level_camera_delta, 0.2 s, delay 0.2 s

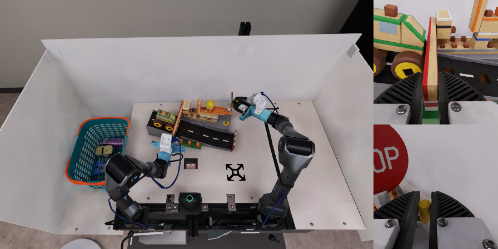R 231 830 696, -71 18 68, 69 -1 72, 14. L -84 911 556, 22 27 94, 97 1 -23, 16. Camera 1006, -2 83 56, 100 2 0

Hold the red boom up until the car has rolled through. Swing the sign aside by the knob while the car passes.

R500500500500500500496 L505434518502500500497
